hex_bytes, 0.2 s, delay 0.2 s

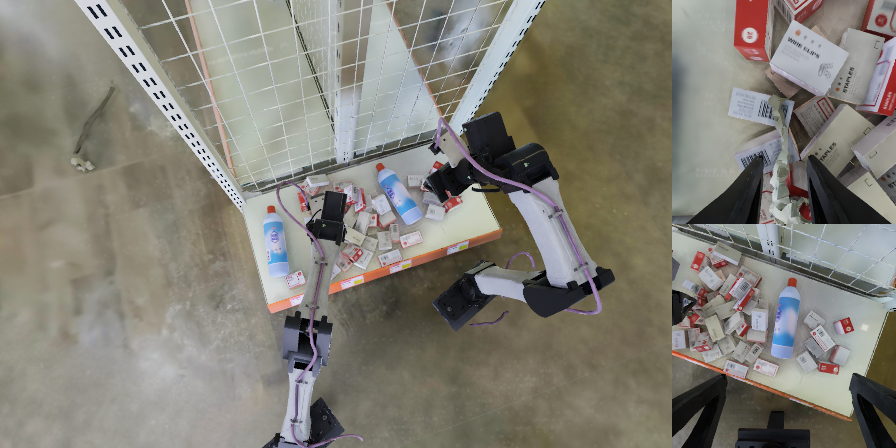R 252 759 362, -29 89 35, 78 1 62, 90. L -38 1006 306, -14 93 35, 93 1 36, 30. Camera 1075, 0 95 30, 100 0 0

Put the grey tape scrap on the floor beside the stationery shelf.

8008008008008008000007F680080A800800800AAD
